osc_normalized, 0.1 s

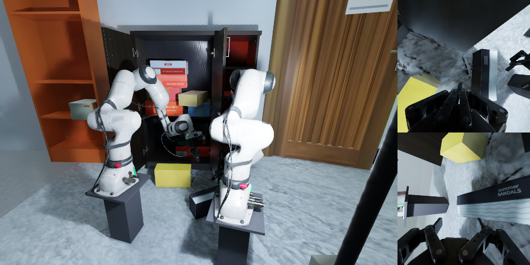R 267 -170 224, -25 72 -65, 39 -54 -75, 86. L 446 4 276, -10 -34 -93, -70 -64 31, 1. Camera -730 -333 921, 91 26 -33, 27 -96 1

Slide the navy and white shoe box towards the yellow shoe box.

[0.000, 0.000, 0.000, 0.000, 0.000, 0.000, -0.93, -0.002, -0.003, -0.007, 0.004, 0.006, -0.002, 1.00]
